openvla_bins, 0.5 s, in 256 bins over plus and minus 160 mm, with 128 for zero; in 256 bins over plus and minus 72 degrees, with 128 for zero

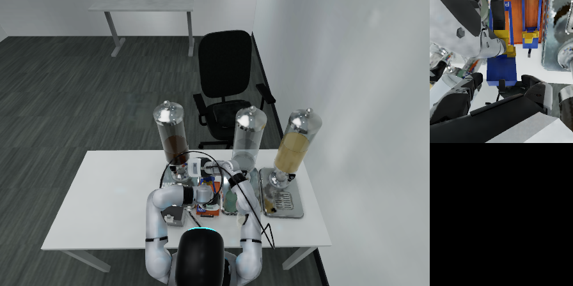R -40 149 1026, 37 27 89, -92 -4 39, 61, tips 12 96 173, 9 177 179, -1 112 104, -22 117 102, -41 127 102. L -45 206 1015, -21 -54 82, 10 82 57, 12, tips 13 118 160, 20 152 173, 17 112 102, 38 117 97, 57 126 94. Camera 1108, 0 -65 -76

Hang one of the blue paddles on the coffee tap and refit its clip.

131 130 135 128 128 128 181 128 128 128 128 128 128 128 128 128 128 128 128 128 128 128 128 128 128 128 128 128 0 128 128 128 128 128 128 128 128 128 128 128 128 128 128 128
